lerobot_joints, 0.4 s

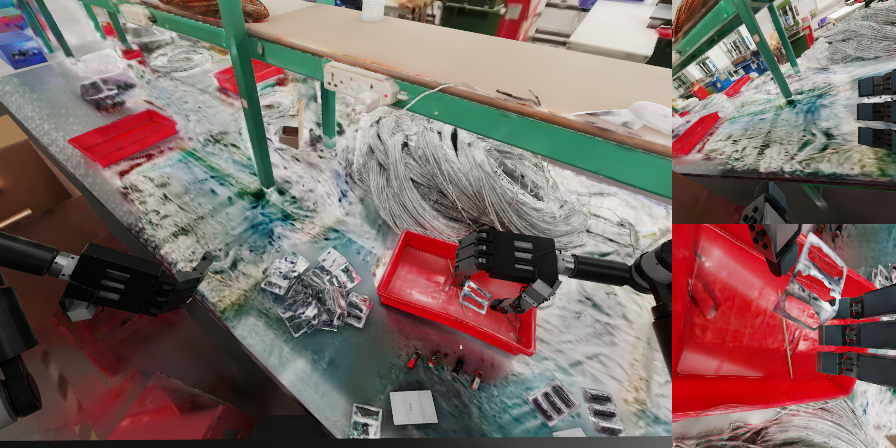R joints 99 -47 -67 -76 -67 -85 89, 449 -343 104, 11 -4 -99, -80 -60 -6, 48, tips -111 -57 136, -122 -127 132, -90 -138 132, -63 -152 127. L joints -86 -55 -149 113 -93 -132 -48, 464 420 197, 89 31 -35, 31 -95 -5, 114, tips -111 41 144, -161 174 130, -136 197 129, -109 215 122. Torso joints 28. Base. Camera 41 -2 768, 70 1 -72, 0 -100 -1
{"right_j1.pos": 99.4, "right_j2.pos": -46.8, "right_j3.pos": -66.6, "right_j4.pos": -75.6, "right_j5.pos": -67.0, "right_j6.pos": -85.5, "right_j7.pos": 89.3, "right_grip.pos": 42, "right_thumb_x.pos": -111.3, "right_thumb_y.pos": -57.2, "right_thumb_z.pos": 136.2, "right_index_x.pos": -121.5, "right_index_y.pos": -126.8, "right_index_z.pos": 132.5, "right_middle_x.pos": -90.2, "right_middle_y.pos": -137.6, "right_middle_z.pos": 132.3, "right_ring_x.pos": -63.3, "right_ring_y.pos": -152.3, "right_ring_z.pos": 126.8, "left_j1.pos": -86.5, "left_j2.pos": -54.5, "left_j3.pos": -149.1, "left_j4.pos": 113.1, "left_j5.pos": -93.4, "left_j6.pos": -131.6, "left_j7.pos": -48.3, "left_grip.pos": 100, "left_thumb_x.pos": -111.5, "left_thumb_y.pos": 41.5, "left_thumb_z.pos": 144.0, "left_index_x.pos": -160.9, "left_index_y.pos": 174.3, "left_index_z.pos": 129.8, "left_middle_x.pos": -136.2, "left_middle_y.pos": 197.0, "left_middle_z.pos": 129.2, "left_ring_x.pos": -108.7, "left_ring_y.pos": 214.7, "left_ring_z.pos": 121.7, "t1.pos": 28.1, "forward.pos": 0.0, "left.pos": 0.0, "turn_left.pos": 0.0}

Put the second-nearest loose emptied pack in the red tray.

{"right_j1.pos": 99.6, "right_j2.pos": -46.2, "right_j3.pos": -64.5, "right_j4.pos": -63.0, "right_j5.pos": -67.3, "right_j6.pos": -86.4, "right_j7.pos": 78.9, "right_grip.pos": 42, "right_thumb_x.pos": -110.8, "right_thumb_y.pos": -56.6, "right_thumb_z.pos": 136.6, "right_index_x.pos": -121.9, "right_index_y.pos": -127.2, "right_index_z.pos": 132.0, "right_middle_x.pos": -90.8, "right_middle_y.pos": -138.3, "right_middle_z.pos": 131.7, "right_ring_x.pos": -63.8, "right_ring_y.pos": -152.9, "right_ring_z.pos": 126.9, "left_j1.pos": -86.5, "left_j2.pos": -54.5, "left_j3.pos": -149.1, "left_j4.pos": 113.1, "left_j5.pos": -93.4, "left_j6.pos": -131.6, "left_j7.pos": -48.3, "left_grip.pos": 100, "left_thumb_x.pos": -111.5, "left_thumb_y.pos": 41.5, "left_thumb_z.pos": 144.0, "left_index_x.pos": -160.5, "left_index_y.pos": 173.9, "left_index_z.pos": 130.0, "left_middle_x.pos": -136.2, "left_middle_y.pos": 197.0, "left_middle_z.pos": 129.2, "left_ring_x.pos": -108.7, "left_ring_y.pos": 214.7, "left_ring_z.pos": 121.7, "t1.pos": 28.1, "forward.pos": 0.0, "left.pos": 0.0, "turn_left.pos": -0.1}
